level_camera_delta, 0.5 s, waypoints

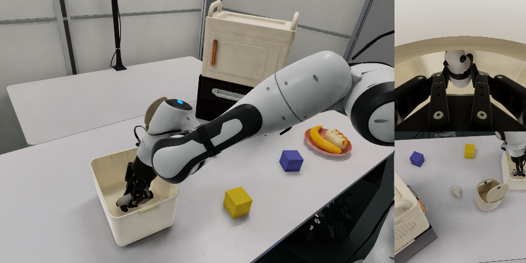R -146 632 553, -38 92 -9, 49 12 -87, 37. Camera 674, 5 56 83, 100 -9 0

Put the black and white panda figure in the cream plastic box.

R499513496500499504463
